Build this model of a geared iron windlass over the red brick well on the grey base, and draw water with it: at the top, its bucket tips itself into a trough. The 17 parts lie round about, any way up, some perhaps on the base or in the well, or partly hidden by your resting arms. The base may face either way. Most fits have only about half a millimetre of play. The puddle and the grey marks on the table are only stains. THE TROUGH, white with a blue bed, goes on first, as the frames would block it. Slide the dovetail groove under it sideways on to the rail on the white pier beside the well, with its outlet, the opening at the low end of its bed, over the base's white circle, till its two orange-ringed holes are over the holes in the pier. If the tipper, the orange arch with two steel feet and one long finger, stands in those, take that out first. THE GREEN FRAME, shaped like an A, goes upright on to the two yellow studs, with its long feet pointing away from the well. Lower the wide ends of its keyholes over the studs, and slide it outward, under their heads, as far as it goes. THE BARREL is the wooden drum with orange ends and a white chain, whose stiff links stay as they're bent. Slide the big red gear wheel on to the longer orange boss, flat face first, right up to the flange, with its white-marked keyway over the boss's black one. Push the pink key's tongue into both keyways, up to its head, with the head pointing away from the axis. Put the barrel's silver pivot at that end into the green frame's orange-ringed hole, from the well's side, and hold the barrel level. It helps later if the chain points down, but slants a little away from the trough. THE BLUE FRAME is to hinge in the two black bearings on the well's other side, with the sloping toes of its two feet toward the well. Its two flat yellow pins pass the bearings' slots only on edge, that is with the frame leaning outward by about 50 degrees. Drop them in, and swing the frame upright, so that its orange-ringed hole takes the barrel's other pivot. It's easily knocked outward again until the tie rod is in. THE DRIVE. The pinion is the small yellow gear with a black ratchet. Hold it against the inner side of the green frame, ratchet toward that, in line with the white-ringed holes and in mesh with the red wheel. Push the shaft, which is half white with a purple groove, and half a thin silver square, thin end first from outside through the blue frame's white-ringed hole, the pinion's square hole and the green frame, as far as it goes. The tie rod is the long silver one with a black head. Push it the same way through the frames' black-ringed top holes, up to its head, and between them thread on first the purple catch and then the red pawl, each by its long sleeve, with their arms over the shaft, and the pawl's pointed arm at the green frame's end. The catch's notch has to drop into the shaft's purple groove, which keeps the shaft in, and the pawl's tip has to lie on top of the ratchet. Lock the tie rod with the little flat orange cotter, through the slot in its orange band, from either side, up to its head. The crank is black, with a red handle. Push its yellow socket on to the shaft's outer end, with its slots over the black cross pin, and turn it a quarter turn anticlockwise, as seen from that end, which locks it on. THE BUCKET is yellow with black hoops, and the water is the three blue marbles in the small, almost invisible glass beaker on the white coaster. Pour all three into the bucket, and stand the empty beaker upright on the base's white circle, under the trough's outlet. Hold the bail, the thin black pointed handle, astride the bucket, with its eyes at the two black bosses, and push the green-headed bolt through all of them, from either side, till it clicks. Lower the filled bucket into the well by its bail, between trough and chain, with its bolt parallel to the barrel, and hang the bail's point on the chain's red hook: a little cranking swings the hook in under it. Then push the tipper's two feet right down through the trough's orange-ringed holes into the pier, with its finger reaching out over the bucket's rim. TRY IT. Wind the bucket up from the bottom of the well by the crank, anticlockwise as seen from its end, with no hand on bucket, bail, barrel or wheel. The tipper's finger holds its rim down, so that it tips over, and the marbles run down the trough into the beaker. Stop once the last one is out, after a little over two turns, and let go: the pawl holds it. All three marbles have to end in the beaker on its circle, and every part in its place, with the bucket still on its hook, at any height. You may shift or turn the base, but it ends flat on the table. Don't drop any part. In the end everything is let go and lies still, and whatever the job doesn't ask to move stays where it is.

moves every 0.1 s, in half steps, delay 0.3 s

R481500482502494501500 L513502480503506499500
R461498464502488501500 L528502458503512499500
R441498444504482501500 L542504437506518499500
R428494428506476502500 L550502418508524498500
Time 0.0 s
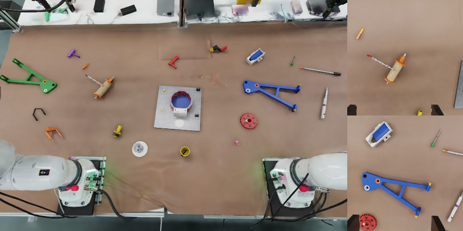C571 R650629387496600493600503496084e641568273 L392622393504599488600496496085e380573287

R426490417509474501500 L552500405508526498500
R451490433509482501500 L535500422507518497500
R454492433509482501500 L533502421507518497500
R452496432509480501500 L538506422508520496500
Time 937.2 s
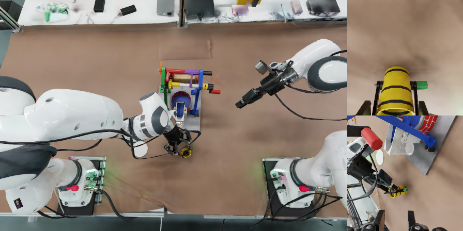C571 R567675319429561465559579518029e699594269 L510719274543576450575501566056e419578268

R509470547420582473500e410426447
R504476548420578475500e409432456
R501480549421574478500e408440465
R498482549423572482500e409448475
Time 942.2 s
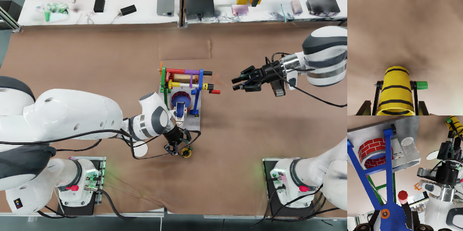C571 R559666339412547490493466406039e656567255 L510718274543575450575501566056e418577267

R462526499506504499500 L460446471501546503490
R467522502506504499500 L455448470501550503490
R472518505506504499500 L453450473501552503490
R473516508506504502500 L455450477503554502490
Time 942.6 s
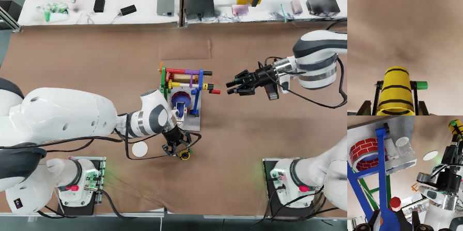C571 R554668336412547488494465407039e653566257 L508713271538575445583500556056e416575266

R472514513506504502500 L460456485502556501490
R471514514506504502500 L461462490503558499490
R471514514507504500500 L462468496503558499490
R468514515507504500500 L463472502503558499490
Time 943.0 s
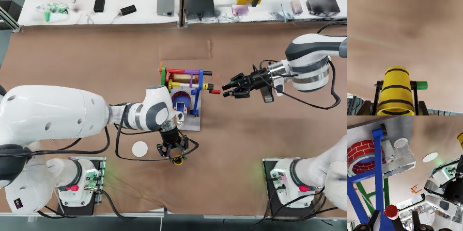C571 R550672334413547488493464407039e650566259 L499704264519575436596501529056e411573265

R470514516507504500500 L462472506503560499490
R473512515507504500500 L463472512503560499490
R476512518507504500500 L466472515503560499490
R479510517507504500500 L468474519503560499490
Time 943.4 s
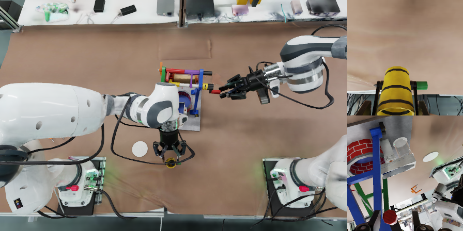C571 R547673333412547488493464407039e647566261 L492699261500575433600501501056e410572264

R479508517507504500500 L470480523503560499490
R480508515507504500500 L472486527503560499490
R484506516507504500500 L476492532503560499490
R488504518507504500500 L479498534503562499490
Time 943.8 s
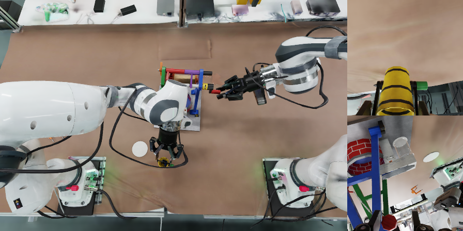C571 R544675333412547488493464407039e645566262 L485694261483575436597501475056e410572264

R491502518507504500500 L483500539502562501490
R491500518507504500500 L485502543502562501490
R492500516507504500500 L489500548502562501490
R492500516507504500500 L492500552502562501490
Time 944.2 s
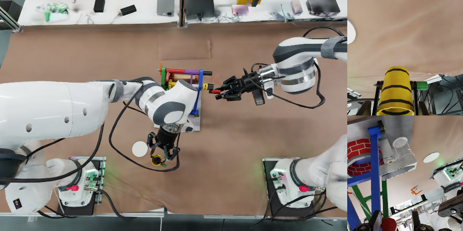C571 R543676333413547488494464407039e643566263 L478690264464575445584500445056e411572263

R492500516507504500500 L495500557502562501490
R492500516507504500500 L499502559502562501490
R492500516507504500500 L501504563501560503490
R492500512506504502500 L504506563501560503490
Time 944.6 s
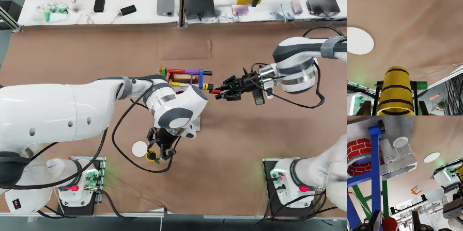C571 R543676333413547488494464407039e643566263 L473688268450576458564500423056e413573263

R494502508 L509508566501562503490
R499502504 L512506568501562503490
R502502504 L515506570502562504490
R502500504 L520506571503562502490
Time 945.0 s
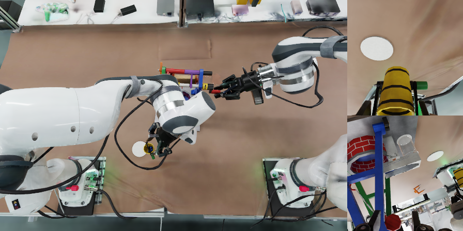C571 R542675335412547490492466406039e643566263 L470687276440576474539500408056e415574262

L523506573502562501490
L529508572502562501490
L535510574502562501490
L539512574503562499490
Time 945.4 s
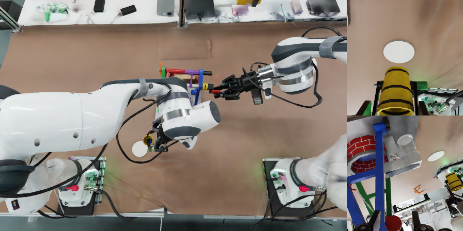C571 R542676335412547491492467406039e642566264 L469687284435576494510500401056e416575261

L542514574501562498490
L542514574501562498490
L541514571500562500490
L543510569503564499490
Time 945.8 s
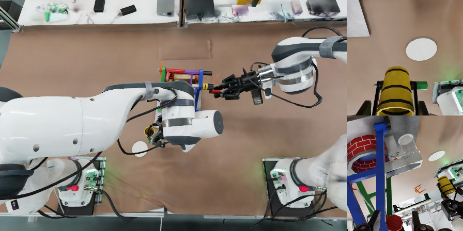C571 R542676335412547491492467406039e642566264 L471686294435575513481500402056e416575261

L546508567503564499490
L549504564501564498490
L551500561501564498490
L552498559501564498490
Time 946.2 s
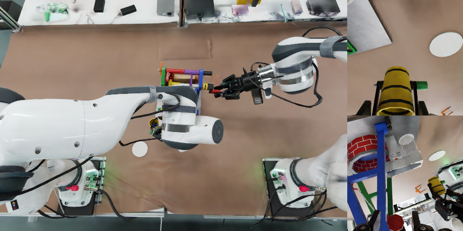C571 R542676335412547491492467406039e642566264 L475688303442575530454500411056e416575260

L553496557501566498490
L554496556501566498490
L555496554501564498490
L555496554501564498490
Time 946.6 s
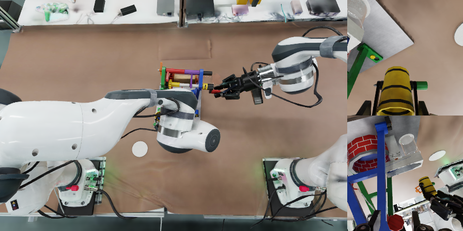C571 R542676335412547491492467406039e642566264 L481689311453575546430500429056e415574259

L558496551501564498490
L558496546501564498490
L557496541501560498490
L553496533501556498490
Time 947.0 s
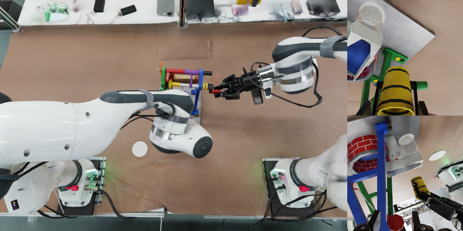C571 R542676335412547491492467406039e642566264 L488689317467576556414500450056e412572259

L545494526501546498490
L540494519501540498490
L537492517503536499490
L538492516503532499490
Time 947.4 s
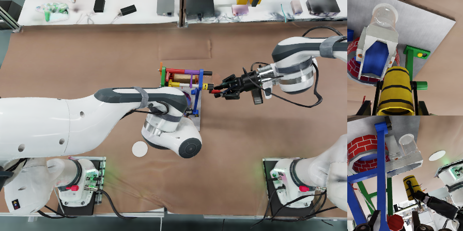C571 R542676335412547491492467406039e642566264 L495689323486576563402500478056e409571259

L532494514503526499490
L532494514501526498490
L533494515501528498490
L530494513501524498490
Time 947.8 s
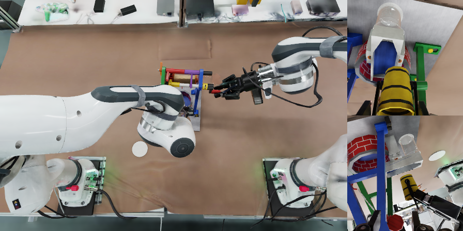C571 R542676335412547491492467406039e642566264 L499689325495576565400500492056e407570260

L525492512503520499490
L522492510503518499490
L522492507504516498490
L519492508502514497490
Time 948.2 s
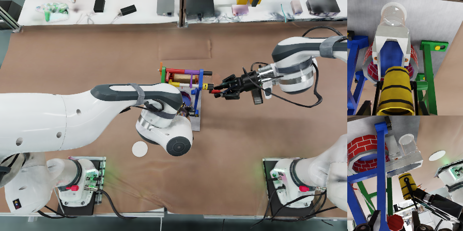C571 R542676335412547491492467406039e642566264 L501689326500576565400500500056e407570260

L516492508502512497490
L516492508501510498490
L516492508501510498490
L516492508501508498490
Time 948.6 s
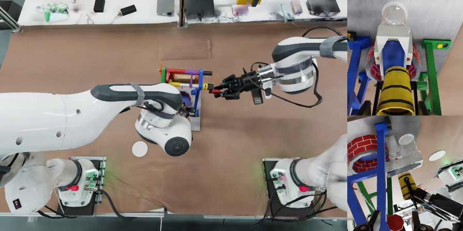C571 R542676335412547491492467406039e642566264 L502689326502576565400500504056e407570260

L516494508501508498490
L516494508501508498490
L516494508501508498490
L516494508501508498490
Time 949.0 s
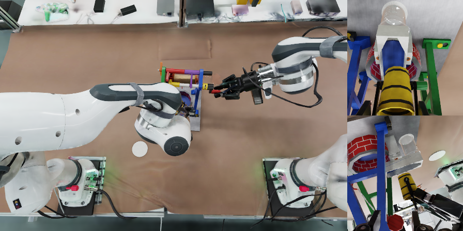C571 R542676335412547491492467406039e642566264 L502689326503576565400500504056e407570260

L516494508501508498490
L514494507502508497490
L511494505501506498490
L509496501
L506496499
L506498499
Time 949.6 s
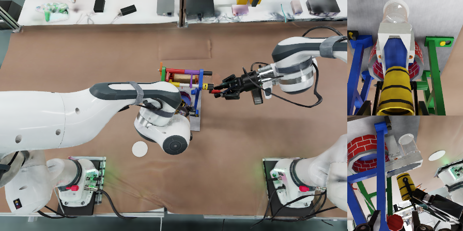C571 R542676335412547491492467406039e642566264 L503689327505576565400500507056e406570260

L506498499
L506498499
L506498499
L506498499
L506498499
L506498499
L504498501
L503498499
hold
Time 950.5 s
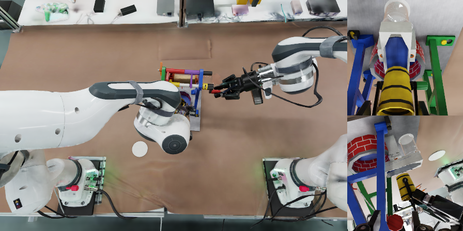C571 R542676335412547491492467406039e642566264 L503688327506576565400501508056e406570261

hold
hold
R500500500500500500460 L502500516
R500500500500500500460 L503500528
R500500500500500500461 L503502538
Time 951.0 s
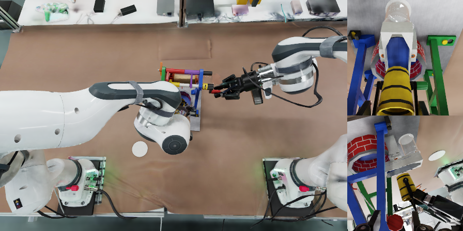C571 R542676335412547491492467406039e642566264 L504688327506576565400501508056e406570261

R500500500500500500477 L505506542
R500500500500500500482 L507510543
R500500500500500500482 L510516543
R500500500500500500482 L514520541
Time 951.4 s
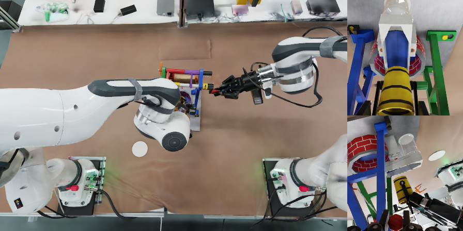C571 R542676335412547491492467406018e642566264 L503687329506576565400501508056e406570261

L515524539
L514526536
L514526536
L514530533
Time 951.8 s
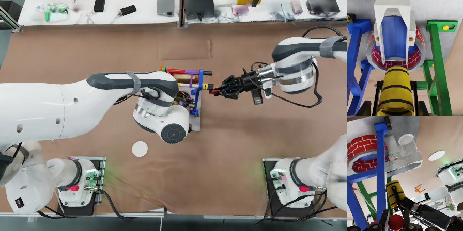C571 R542676335412547491492467406018e642566264 L503686336506575565400501508056e406570263

L513532531
L513536528
L513538523
L513540521
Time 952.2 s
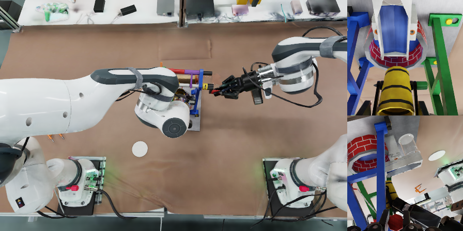C571 R542676335412547491492467406018e642566264 L504688340506575565400501508056e408571265

L512542518
L512544515
L510544514
L511546512
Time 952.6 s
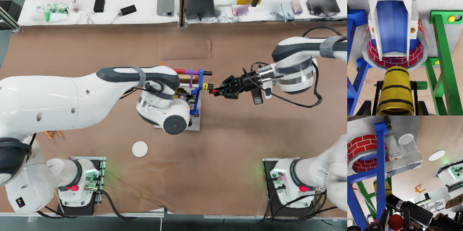C571 R542676335412547491492467406018e642566264 L504691343506576565400500509056e410573267

L509548511
L511548509
L509548508
L509548508
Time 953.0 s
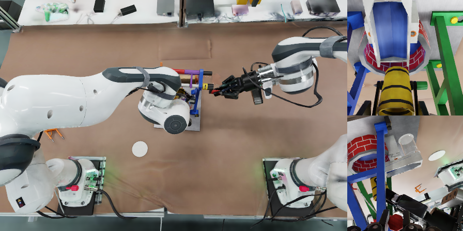C571 R542676335412547491492467406018e642566264 L504695344506576565401499510056e413574268

L509546508
L510546507498496496490
L510544507497496498490
L508538506
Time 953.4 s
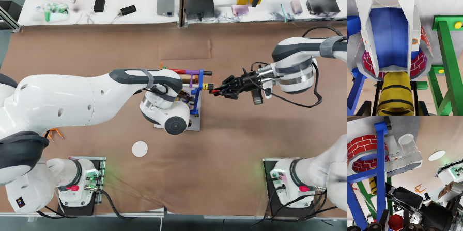C571 R542676335412547491492467406018e642566264 L504700344506576565400499510056e415576270

L508534506
L508532506
L507532507498496496490
L507532507498496496490
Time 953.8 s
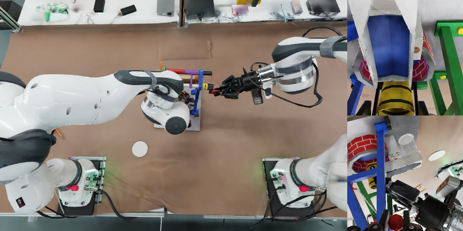C571 R542676335412547491492467406018e642566264 L504703344506577564400499510056e417578271

L507534507497496498490
L506534506
L506530506
L506526506
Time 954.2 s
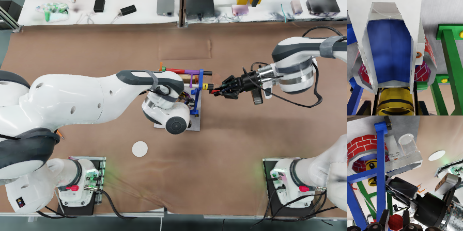C571 R542676335412547491492467406018e642566264 L505705344506577564400500510056e418578272

L506522506
L506518506
L507516504
L506512502
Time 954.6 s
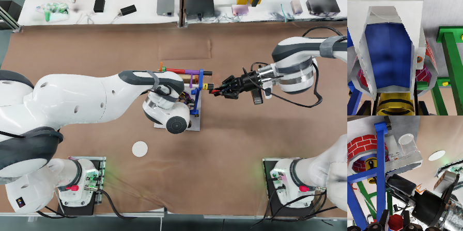C571 R542676335412547491492467406018e642566264 L505707344506578563400499510056e419579272

L504506501
L503504499
hold
hold
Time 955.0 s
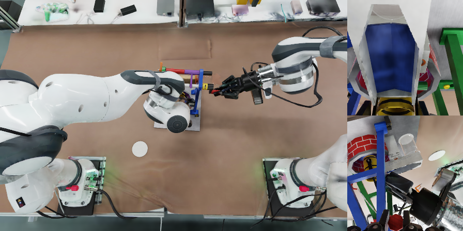C571 R542676335412547491492467406018e642566264 L505709345505578562400500509056e420580273

hold
hold
L501502498
L502502497
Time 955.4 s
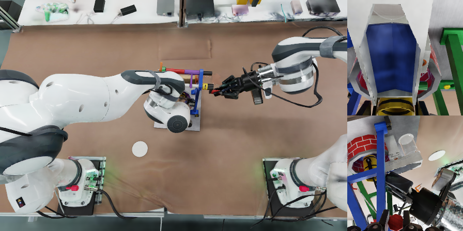C571 R542676335412547491492467406018e642566264 L505709345505578562400500508056e420580273

hold
hold
hold
hold
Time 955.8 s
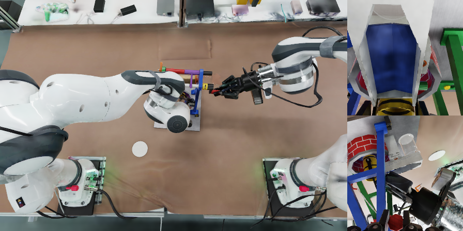C571 R542676335412547491492467406018e642566264 L505709345505578563400500508056e421581273

hold
hold
hold
hold
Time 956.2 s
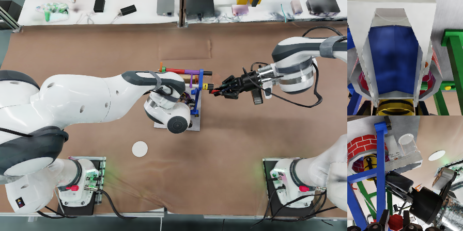C571 R542676335412547491492467406018e642566264 L505709345506578563400501508056e421581273

L499506502
L500510500
L500514500
L500516500
L500516500
L500514500
L503510499
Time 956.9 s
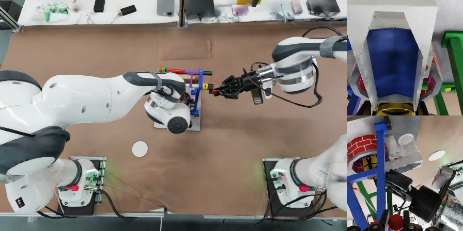C571 R542676335412547491492467406018e642566264 L505711345505578563400500508056e421581273

L503508499
L503506499
L503506499
L501508498
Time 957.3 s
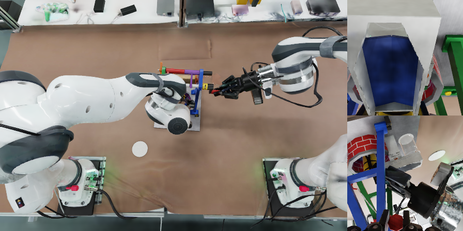C571 R542676335412547491492467406018e642566264 L505713345505578563400500508056e423582274

L501508498
L501506498
L503504499
hold
